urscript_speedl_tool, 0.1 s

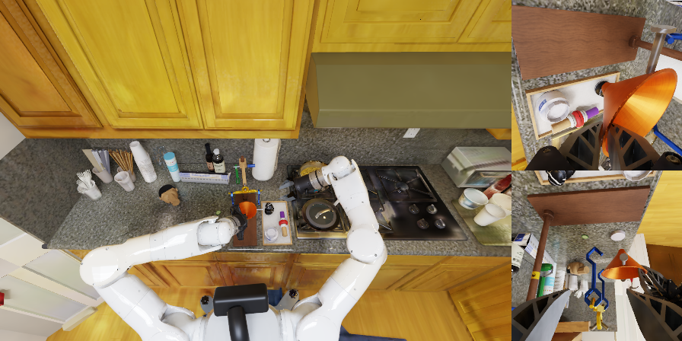R 107 824 611, -80 59 5, -7 -1 -100, 52. L -47 897 521, 33 71 62, -12 -62 77, 3. Camera 1111, -1 74 68, 100 1 0

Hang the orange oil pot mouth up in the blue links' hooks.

speedl(in_tool([0.000, 0.000, 0.000, 0.00, 0.00, 0.00]), a=5) # right
rq_move(85) # right
speedl(in_tool([0.014, 0.014, 0.000, -0.03, 0.05, 0.06]), a=5) # left
rq_move(255) # left
